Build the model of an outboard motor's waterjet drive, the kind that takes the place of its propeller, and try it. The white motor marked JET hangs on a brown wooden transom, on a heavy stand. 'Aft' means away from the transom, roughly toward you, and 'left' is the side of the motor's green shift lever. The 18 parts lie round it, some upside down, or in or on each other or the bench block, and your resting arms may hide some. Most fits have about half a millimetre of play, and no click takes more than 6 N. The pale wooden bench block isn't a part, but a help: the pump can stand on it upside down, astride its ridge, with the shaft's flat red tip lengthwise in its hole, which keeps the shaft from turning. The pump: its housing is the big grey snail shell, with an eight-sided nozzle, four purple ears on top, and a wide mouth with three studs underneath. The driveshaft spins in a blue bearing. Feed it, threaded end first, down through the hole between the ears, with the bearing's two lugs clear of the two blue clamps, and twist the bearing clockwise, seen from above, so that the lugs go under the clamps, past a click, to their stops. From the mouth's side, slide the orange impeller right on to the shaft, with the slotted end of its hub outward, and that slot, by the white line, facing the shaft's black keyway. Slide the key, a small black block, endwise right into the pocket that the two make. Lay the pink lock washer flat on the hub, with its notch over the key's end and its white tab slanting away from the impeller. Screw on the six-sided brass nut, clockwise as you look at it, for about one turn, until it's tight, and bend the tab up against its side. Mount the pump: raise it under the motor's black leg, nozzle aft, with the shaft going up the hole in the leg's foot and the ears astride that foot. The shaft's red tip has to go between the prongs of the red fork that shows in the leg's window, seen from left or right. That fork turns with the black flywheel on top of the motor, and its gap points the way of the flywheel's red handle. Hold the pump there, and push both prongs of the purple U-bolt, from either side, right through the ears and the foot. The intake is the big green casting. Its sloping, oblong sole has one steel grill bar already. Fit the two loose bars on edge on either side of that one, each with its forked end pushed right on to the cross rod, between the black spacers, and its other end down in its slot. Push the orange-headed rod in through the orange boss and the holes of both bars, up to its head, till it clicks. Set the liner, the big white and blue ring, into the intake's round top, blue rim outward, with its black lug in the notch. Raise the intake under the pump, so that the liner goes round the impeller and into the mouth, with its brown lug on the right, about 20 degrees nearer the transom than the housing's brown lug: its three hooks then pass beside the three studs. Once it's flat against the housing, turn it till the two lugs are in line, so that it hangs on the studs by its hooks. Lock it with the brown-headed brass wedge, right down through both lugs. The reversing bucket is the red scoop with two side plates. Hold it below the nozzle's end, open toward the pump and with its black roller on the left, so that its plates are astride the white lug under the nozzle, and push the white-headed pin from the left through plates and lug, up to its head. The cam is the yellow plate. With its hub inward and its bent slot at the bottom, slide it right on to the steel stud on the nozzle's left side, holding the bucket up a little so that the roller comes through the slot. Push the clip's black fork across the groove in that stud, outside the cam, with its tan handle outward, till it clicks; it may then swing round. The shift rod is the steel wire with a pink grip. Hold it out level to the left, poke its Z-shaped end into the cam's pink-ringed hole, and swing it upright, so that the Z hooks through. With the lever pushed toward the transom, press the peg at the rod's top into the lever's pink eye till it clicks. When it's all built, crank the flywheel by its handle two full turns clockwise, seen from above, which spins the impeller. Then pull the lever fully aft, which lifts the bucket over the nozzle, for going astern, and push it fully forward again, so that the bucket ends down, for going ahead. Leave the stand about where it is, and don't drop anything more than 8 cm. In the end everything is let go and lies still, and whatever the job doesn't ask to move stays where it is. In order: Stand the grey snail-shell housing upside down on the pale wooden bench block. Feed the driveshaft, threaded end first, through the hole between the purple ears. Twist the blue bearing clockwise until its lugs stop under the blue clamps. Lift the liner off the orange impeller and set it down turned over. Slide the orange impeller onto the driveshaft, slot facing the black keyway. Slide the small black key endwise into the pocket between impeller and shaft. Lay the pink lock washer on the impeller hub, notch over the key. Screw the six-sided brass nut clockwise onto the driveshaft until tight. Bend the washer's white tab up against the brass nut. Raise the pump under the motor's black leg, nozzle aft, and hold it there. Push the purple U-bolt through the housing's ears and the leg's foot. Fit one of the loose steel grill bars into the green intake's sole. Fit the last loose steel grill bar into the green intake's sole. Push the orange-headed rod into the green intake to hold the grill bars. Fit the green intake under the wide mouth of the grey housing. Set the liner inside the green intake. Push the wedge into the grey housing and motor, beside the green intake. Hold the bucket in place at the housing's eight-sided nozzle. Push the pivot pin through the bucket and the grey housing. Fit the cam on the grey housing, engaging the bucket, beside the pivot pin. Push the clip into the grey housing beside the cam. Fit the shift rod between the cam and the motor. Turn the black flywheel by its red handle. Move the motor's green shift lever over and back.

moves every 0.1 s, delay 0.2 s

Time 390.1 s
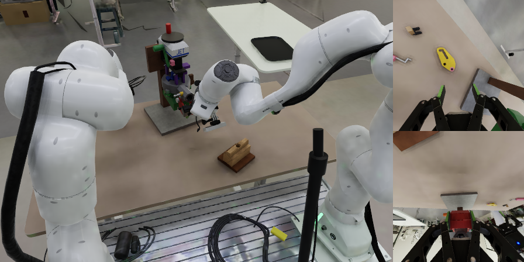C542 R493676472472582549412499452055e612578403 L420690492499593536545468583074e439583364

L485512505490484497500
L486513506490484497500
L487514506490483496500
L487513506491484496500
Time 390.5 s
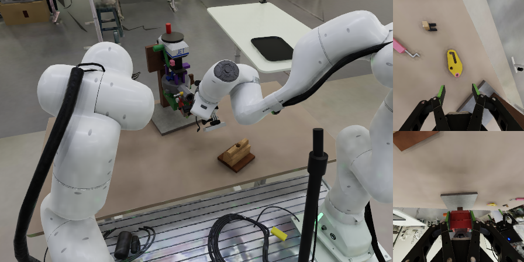C542 R493676472472582549412499452055e612578403 L414695494497597523522479595074e447589373

L488511506492486497500
L492508503494490498500
L494507502495493498500
L494506502496493498500
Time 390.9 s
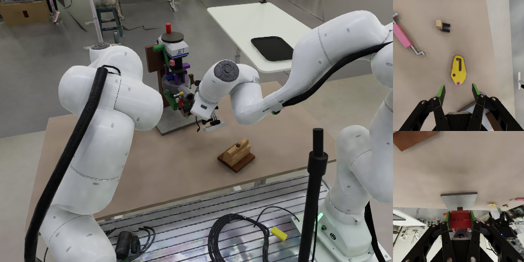C542 R493676472472582549412499452055e612578403 L409701496497599511500489599074e450596383

L493506502496493498500
L495505502496494498500
L496504502497495498500
L496504502497495498500
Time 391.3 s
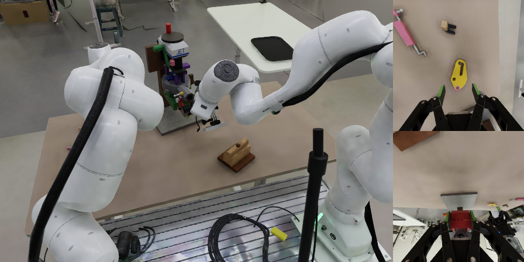C542 R493676472472582549412499452055e612578403 L407703497499600505490495599074e450600388

L496504501496495498500
L497503501497497499500
L498500501
hold
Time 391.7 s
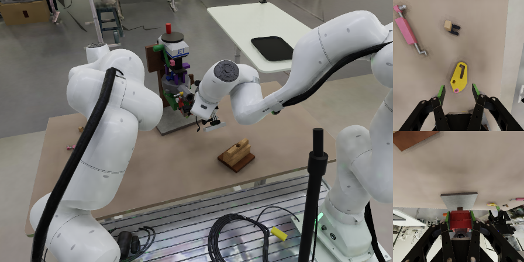C542 R493676472472582549412499452055e612578403 L405705497500600501483499599074e449603391

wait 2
L500502499
L500506499
L500510499
L499512500
L500511501
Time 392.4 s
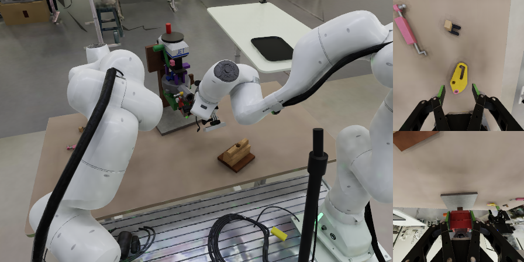C542 R493676472472582549412499452055e612578403 L405707497501600500483500598074e449604392

L500507501
L500506501
L499506500
L499508500
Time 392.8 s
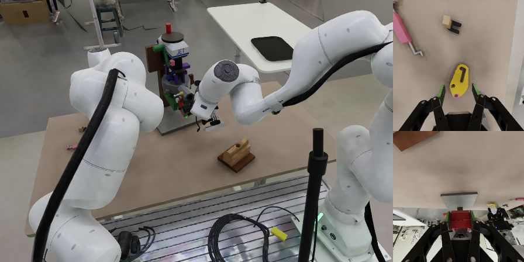C542 R493676472472582549412499452055e612578403 L405710497501600500483500598074e449605393

L499507501
L499505501
L499504501
L500502501
